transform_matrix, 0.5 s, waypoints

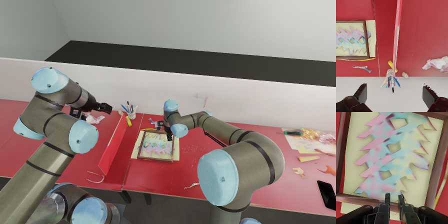R 477 48 80, 0 0 -100, 98 18 0, 15. L 376 374 412, 46 -1 -89, 2 100 0, 88. Camera -68 26 943, 67 4 -74, 10 -99 3
right matrix: -0.185 0.983 -0.002 0.477 0.983 0.185 0.002 0.048 0.002 -0.001 -1.000 0.080; gripper: 0.015
left matrix: -0.890 0.022 0.456 0.376 0.020 1.000 -0.010 0.374 -0.456 0.000 -0.890 0.412; gripper: 0.088

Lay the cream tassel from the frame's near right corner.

right matrix: -0.371 0.929 0.002 0.358 0.929 0.371 0.003 -0.035 0.002 0.003 -1.000 0.080; gripper: 0.027
